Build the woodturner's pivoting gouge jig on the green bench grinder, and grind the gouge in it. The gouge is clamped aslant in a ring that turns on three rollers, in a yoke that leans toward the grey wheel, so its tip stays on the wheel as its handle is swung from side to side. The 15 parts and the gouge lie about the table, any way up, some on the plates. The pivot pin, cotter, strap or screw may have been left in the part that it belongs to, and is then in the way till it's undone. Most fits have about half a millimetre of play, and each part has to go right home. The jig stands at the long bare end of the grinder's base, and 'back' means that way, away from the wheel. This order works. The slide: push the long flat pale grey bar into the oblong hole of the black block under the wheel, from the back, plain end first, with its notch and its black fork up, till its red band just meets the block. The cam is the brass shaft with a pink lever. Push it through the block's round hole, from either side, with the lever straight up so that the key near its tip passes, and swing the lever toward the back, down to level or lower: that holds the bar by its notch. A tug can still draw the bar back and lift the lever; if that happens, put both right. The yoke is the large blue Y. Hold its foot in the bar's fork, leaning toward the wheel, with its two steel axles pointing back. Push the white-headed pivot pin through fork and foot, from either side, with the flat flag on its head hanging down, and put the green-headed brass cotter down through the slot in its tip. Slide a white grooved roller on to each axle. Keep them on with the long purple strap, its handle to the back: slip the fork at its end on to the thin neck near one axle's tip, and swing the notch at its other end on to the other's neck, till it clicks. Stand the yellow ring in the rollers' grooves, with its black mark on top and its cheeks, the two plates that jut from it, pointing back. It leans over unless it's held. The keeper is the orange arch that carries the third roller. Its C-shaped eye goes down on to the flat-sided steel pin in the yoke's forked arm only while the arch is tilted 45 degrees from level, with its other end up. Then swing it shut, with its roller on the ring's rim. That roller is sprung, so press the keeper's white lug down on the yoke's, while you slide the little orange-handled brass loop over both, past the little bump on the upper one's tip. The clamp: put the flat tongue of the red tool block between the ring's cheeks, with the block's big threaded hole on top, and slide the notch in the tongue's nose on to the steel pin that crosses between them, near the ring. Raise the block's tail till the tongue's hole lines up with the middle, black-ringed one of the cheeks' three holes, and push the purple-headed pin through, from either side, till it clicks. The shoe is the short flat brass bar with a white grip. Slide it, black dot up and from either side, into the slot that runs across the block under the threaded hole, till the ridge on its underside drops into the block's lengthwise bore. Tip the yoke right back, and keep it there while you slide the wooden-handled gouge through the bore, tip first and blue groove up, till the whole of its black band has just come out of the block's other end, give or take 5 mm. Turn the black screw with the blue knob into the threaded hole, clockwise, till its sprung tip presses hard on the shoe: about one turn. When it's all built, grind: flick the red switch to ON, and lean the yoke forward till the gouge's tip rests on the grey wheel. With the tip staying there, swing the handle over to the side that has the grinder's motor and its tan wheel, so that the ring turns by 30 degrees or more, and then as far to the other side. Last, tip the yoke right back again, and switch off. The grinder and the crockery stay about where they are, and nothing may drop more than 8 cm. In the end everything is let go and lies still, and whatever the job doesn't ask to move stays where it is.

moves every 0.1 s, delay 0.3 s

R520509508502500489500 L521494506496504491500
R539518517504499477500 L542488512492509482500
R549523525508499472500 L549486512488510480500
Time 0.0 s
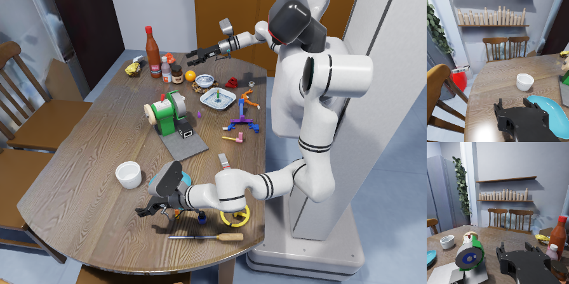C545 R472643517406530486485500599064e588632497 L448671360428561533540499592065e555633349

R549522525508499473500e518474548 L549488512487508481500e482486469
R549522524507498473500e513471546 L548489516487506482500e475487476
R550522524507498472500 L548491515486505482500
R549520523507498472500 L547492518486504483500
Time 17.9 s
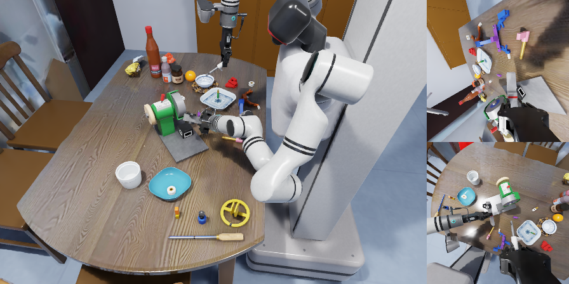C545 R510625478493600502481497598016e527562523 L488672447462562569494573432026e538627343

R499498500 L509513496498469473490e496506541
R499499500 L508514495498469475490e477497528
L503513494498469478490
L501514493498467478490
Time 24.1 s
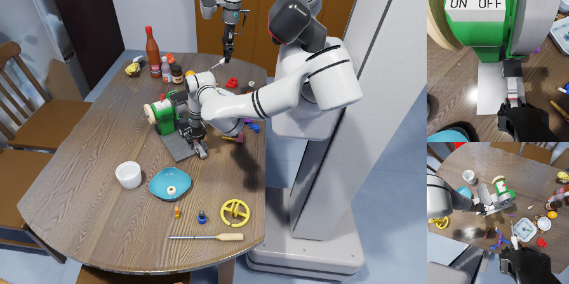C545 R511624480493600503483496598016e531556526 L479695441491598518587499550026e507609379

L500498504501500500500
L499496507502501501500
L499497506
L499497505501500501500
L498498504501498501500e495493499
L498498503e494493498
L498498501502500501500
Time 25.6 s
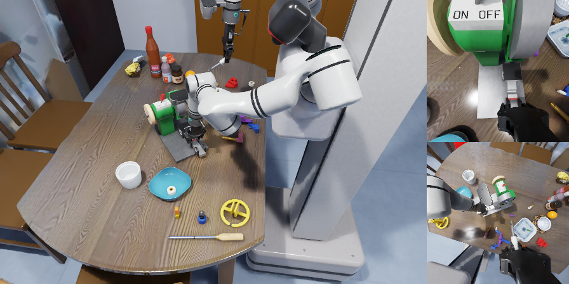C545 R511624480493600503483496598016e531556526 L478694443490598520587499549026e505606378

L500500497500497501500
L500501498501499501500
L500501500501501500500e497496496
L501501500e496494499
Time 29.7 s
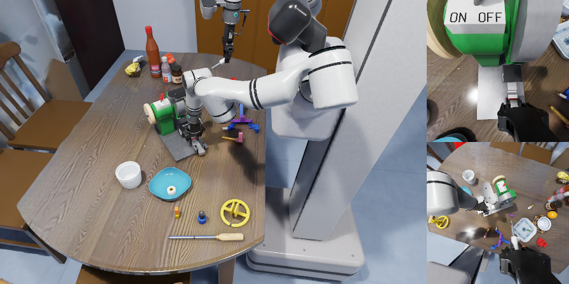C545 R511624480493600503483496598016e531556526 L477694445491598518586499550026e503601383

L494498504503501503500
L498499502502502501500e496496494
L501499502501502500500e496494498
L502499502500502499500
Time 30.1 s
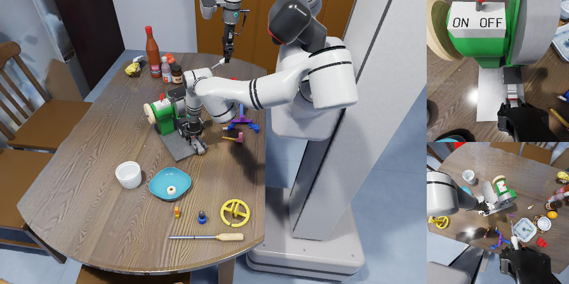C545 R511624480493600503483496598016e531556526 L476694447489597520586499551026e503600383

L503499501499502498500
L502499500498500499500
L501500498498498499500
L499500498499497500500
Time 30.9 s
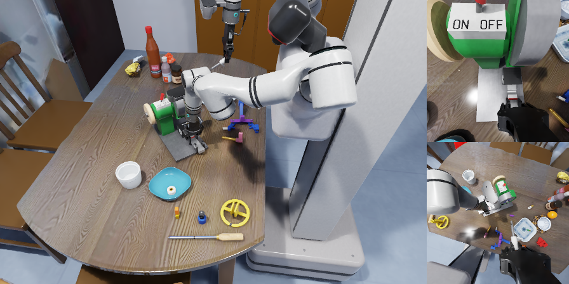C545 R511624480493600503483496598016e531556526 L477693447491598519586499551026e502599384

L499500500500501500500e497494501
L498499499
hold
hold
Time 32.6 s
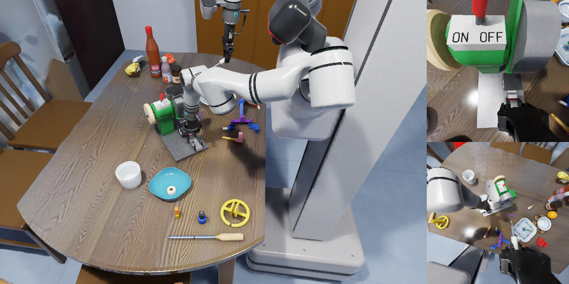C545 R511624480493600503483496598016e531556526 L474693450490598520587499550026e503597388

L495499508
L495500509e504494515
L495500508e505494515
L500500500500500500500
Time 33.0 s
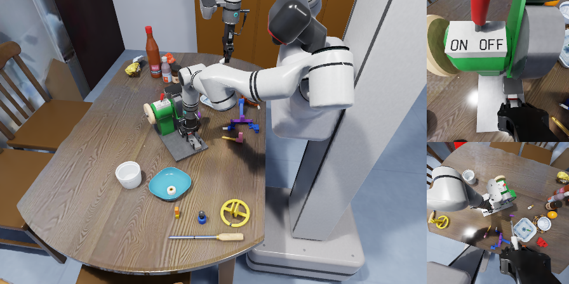C545 R511624480493600503483496598016e531556526 L473693452490598520587498550026e504596392

L500500500
hold
hold
hold
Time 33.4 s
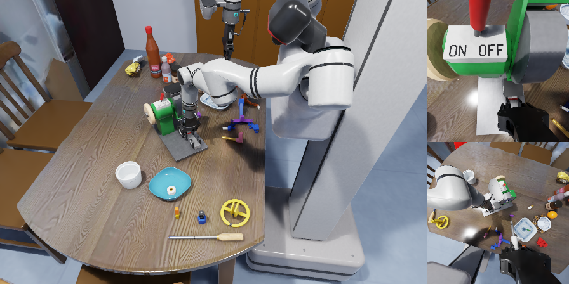C545 R511624480493600503483496598016e531556526 L473693453490598520587498550026e504595394

hold
L498499502
L497498504
L497498504
L497499504499500501500
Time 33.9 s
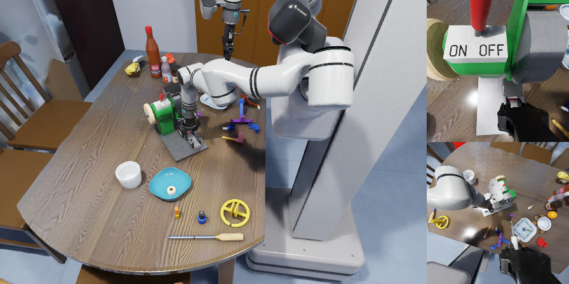C545 R511624480493600503483496598016e531556526 L472693453491598519587498550026e505595394

L497500504
L498500503
hold
hold
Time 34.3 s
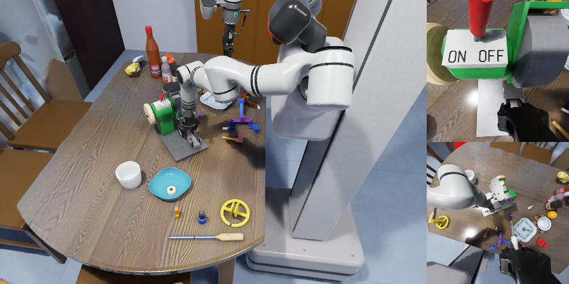C545 R511624480493600503483496598016e531556526 L472693455490598518586499550026e506595397

hold
hold
L499499500500500500514
L499499500500500500508
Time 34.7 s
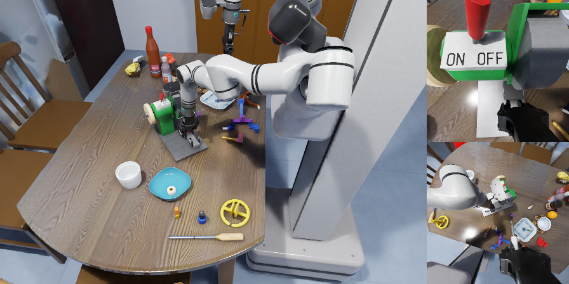C545 R511624480493600503483496598016e531556526 L472693455490598518587499550026e507595398

L499500500500500500505
hold
hold
hold
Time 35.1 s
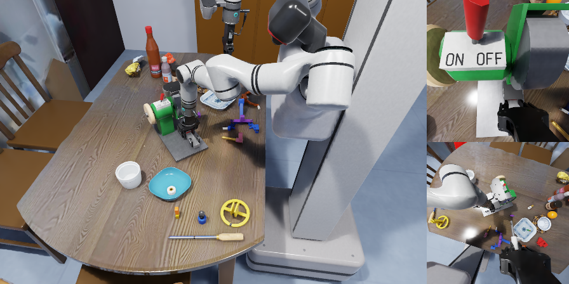C545 R511624480493600503483496598016e531556526 L472693455491598518587499550034e507595399

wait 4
L503489498500501500500
L506479495500503499500
L515477488499511498500
L523480483498517497500
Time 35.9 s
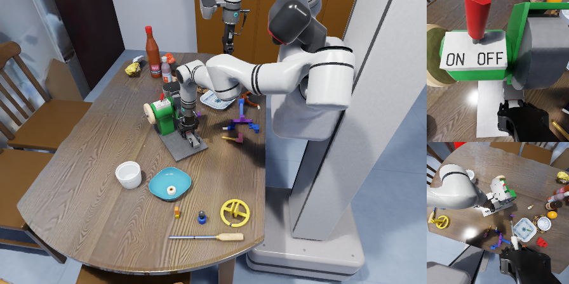C545 R511624480493600503483496598016e531556526 L473692455491598518587499550034e505594396

L538485480498524496495
L545488480499528496495
L553493481499528496500
L554496483499527497500
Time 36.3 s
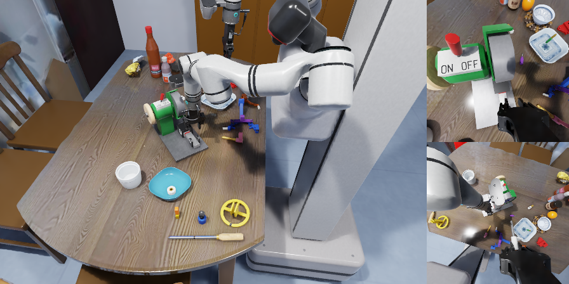C545 R511624480493600503483496598016e531556526 L483683452499598520596496526033e500590388

L556501488500524498500
L556504491500521499500
L549507495501516500500e505514500
L543509498501512501500e506516503
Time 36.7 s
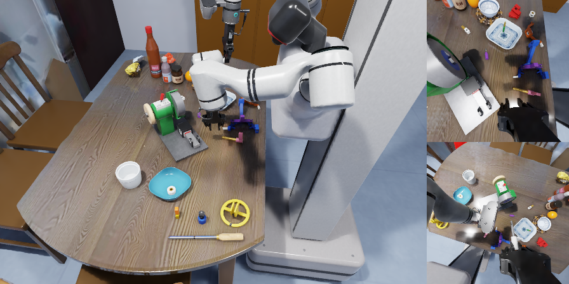C545 R511624480493600503483496598016e531556526 L505680448510598519599492487030e498590381

L530509498500506501500
L521507498499504501500
L509504498
L504502497
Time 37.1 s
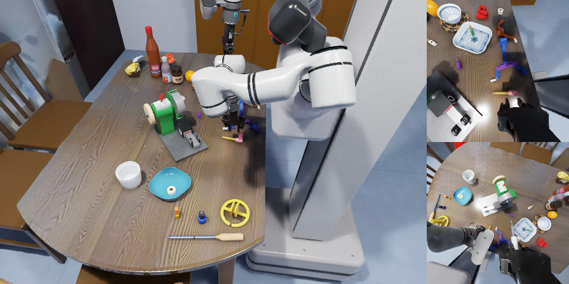C545 R511624480493600503483496598016e531556526 L523683448512597519595494469030e499594381

L500502496
L500502496
L500502496
L500502496
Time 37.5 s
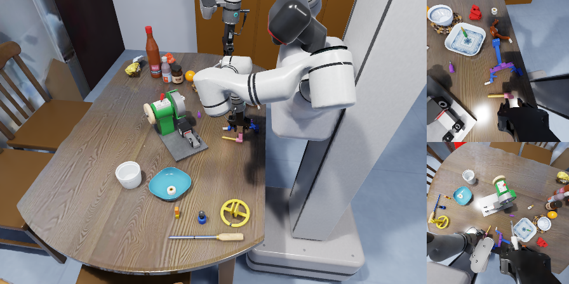C545 R511624480493600503483496598016e531556526 L524684448512597519595495468030e500595382

L500502496
L500501497
hold
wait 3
L501503500
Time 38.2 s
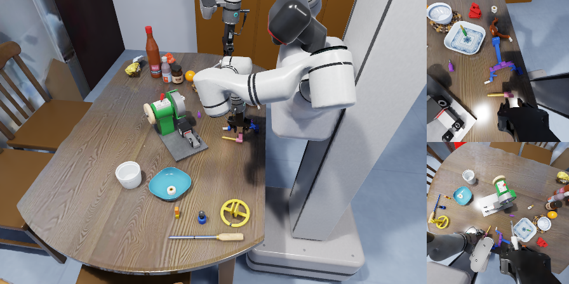C545 R511624480493600503483496598016e531556526 L524684447512598518595494468030e500595383

L502505501
L502506502500499500500
L502506502
L501507502
L501507502
L501506502
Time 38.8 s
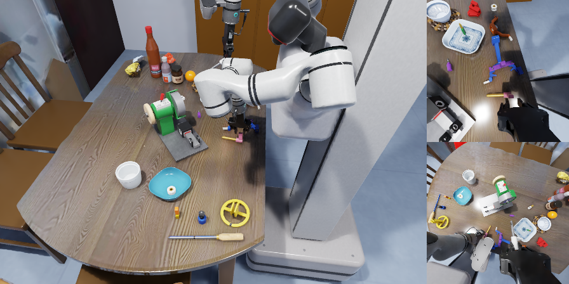C545 R511624480493600503483496598016e531556526 L525686447512598518595494468030e501596383

L501506502
L501506502
L501507502e500497503
L501507502e500497504
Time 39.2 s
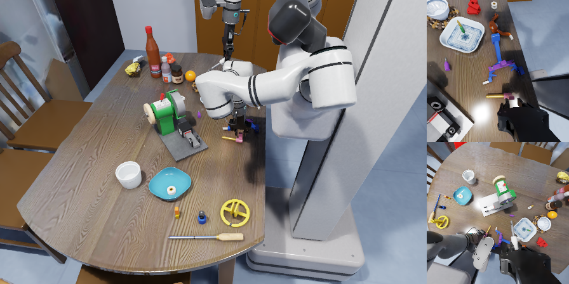C545 R511624480493600503483496598016e531556525 L525688448512598518595494469030e501597384

L500505502
L500504502
L500504502
L500503501
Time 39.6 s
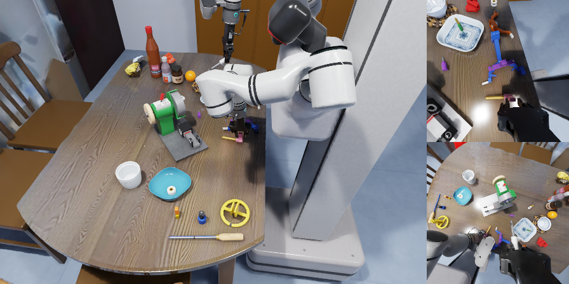C545 R511624480493600503483496598016e531556525 L526691448512598518595494469030e502597385

hold
hold
hold
L500500501500499500471
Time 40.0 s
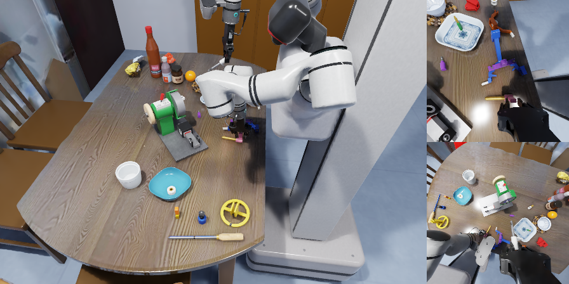C545 R511624480493600503483496598016e531556525 L526692449512598518595494469030e502598385

L500500501500499500471
L500500500500500500482
L500500500500500500485
L500500500500500500485
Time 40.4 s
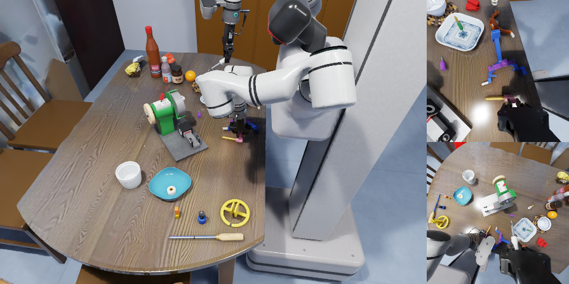C545 R511624480493600503483496598016e532555526 L526692449512598518595494469016e502598385

L500500500500500500485
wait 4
R512487510497500498490 L498490502500498500490
R523473520495500497490 L495481504500497501490
R526469527495503496490 L485481511500491501490
R525470525495503496490 L478486516499485501490
R522475522496502496490e541482514 L468492524498477502490
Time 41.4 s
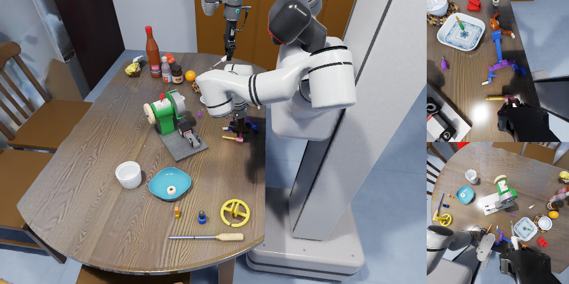C545 R516617484495600498481501598016e539553530 L525688450511598519596494474016e502596387

R519479518497502497490e538481509 L464496530499473502490
R512485513497503498490 L460498533500470503490
R509490509 L459499534500469503490
R505496505 L464499532501474502490
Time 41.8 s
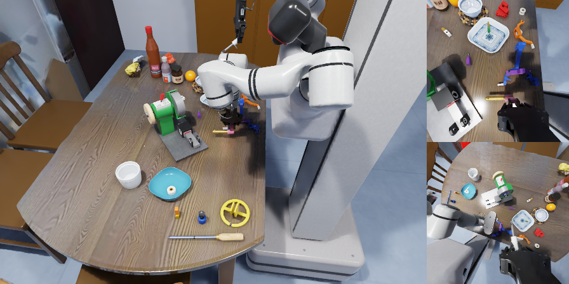C545 R524607492500600492483508598016e552548535 L510685460502598519599496510016e504593394

R502499502e510491499 L471500528501478501490
Re509490498 L482500520501484501490
L490499514501490501490
L497500508501496500490
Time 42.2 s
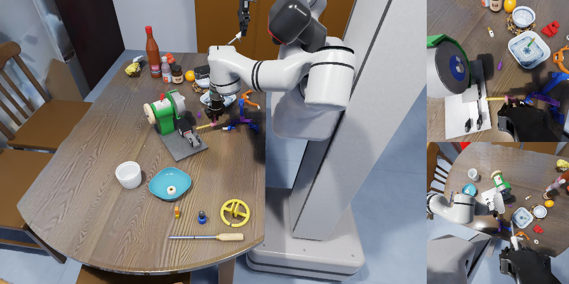C545 R526606494501600491484509598016e557545536 L496685470492598518590499543016e509592403

L499499503
L502499501e500495502
Le500495502
L499498502
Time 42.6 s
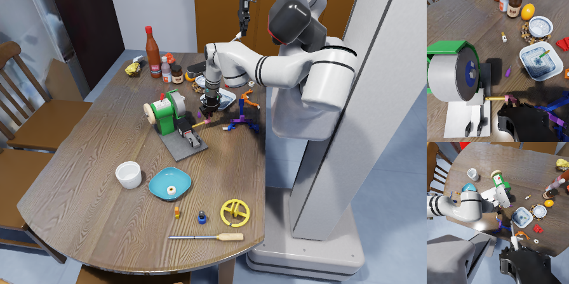C545 R526606494501600491485509598016e559543536 L493685473490598519586499551016e513591409

L499499502
hold
hold
L501499502
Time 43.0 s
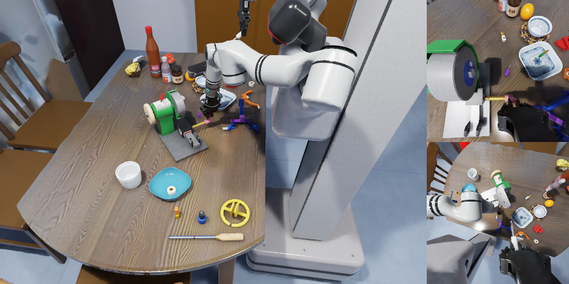C545 R526606494501600491484509598016e559543536 L493685473490598519586499551016e513590409

L501499502
hold
hold
hold
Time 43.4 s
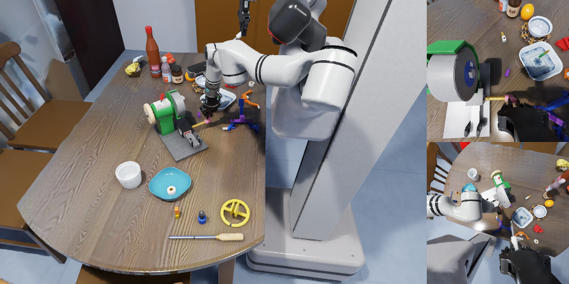C545 R526606494501600491484509598016e559543536 L493685473490598519586499551016e513590409

hold
hold
L498499499
L497499498499500501490
L497499498
L499500498
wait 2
L498500498
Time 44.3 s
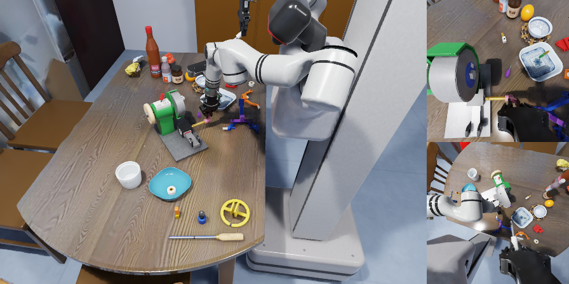C545 R526606494501600491484509598016e559543536 L493685474489598518586500551016e513590409

L498500498
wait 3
L497500498
L495500497
L494500496
L495500496
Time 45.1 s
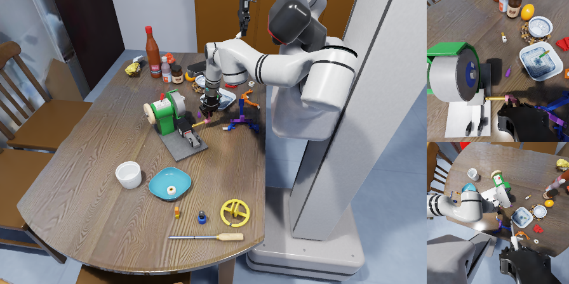C545 R526606494501600491484509598016e559543536 L492685473489598518586500551016e513590409

L494500496
L493500496
L492500496
L492500496e499495501
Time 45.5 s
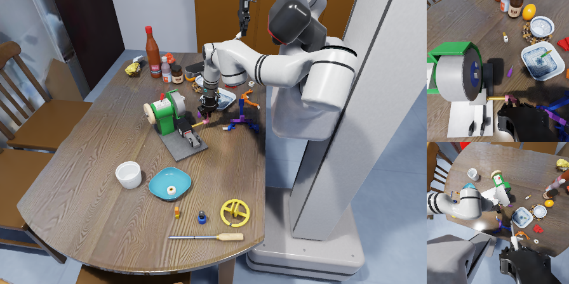C545 R526606494501600491484509598016e559543536 L491685472490598518586500550016e512590408

L494500497e498494501
L494499497
L494499497
L494499497
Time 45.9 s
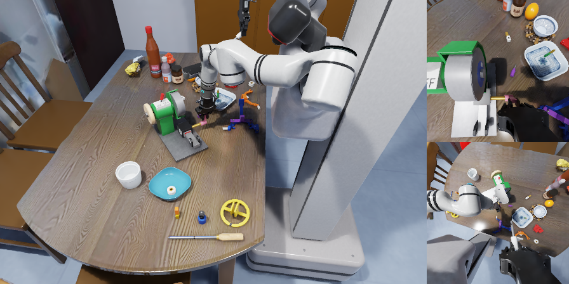C545 R526606494501600491484509598016e559543536 L488685470489598518586500551016e511589407

L494499497
L493499496
L492499496
L492499496
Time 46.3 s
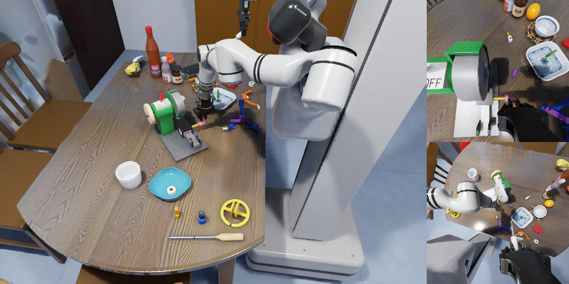C545 R526606494501600491484509598016e559543536 L487685469490598518586500550016e510589407

L493499496
L493499497
L500500500
L500500500
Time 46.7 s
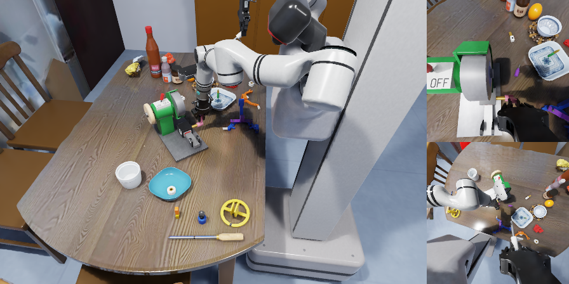C545 R526606494501600491484509598016e559543536 L484685468490598518586500551016e510589406

hold
hold
hold
L498499499
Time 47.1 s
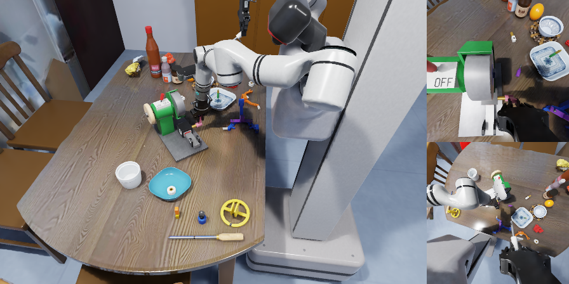C545 R526606494501600491484509598016e559543536 L484685468489598518586500551016e509589406

L495499498
L494499497
L493499496
L492499496
L492499496
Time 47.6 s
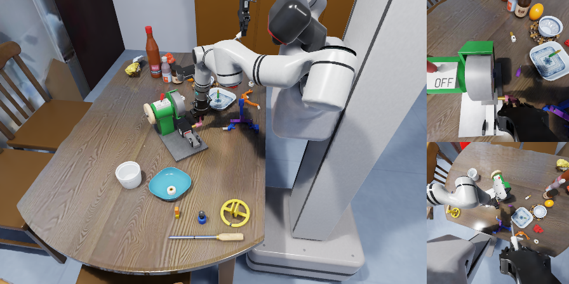C545 R526606494501600491484509598016e559543536 L483685467490598518586500551016e509589405

L490499495
L488499494
L488499493
L500500500500500500490
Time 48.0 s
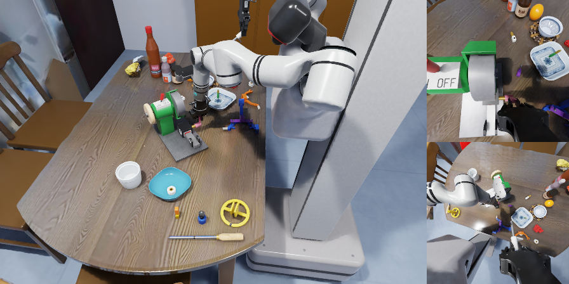C545 R526606494501600491484509598016e559543536 L483685467491598519587498550016e509589405

L500500500
hold
hold
L496500498499499501490
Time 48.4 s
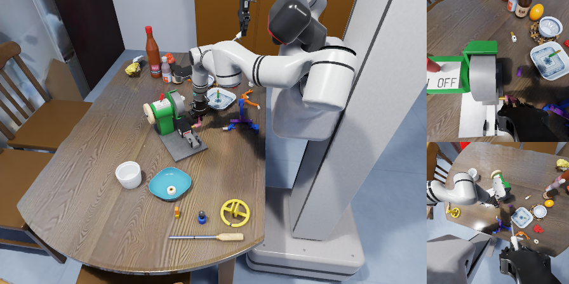C545 R526606494501600491484509598016e559543536 L482685467492598519586498550016e509589405

L494500497499499502490
L493500496499499503490
L491499495499500503490
L488499494
L491499496
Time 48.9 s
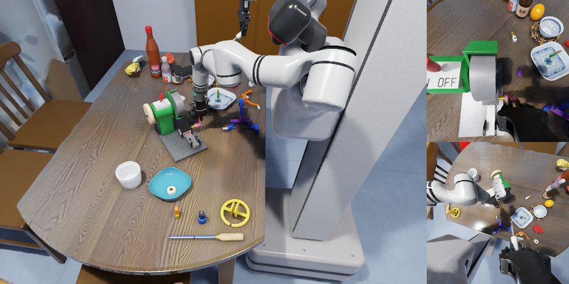C545 R526606494501600491484509598016e559543536 L482685466490598518586499551016e509589405

L492499496
L493499496
L492499496e500497502
L493499497e501497503
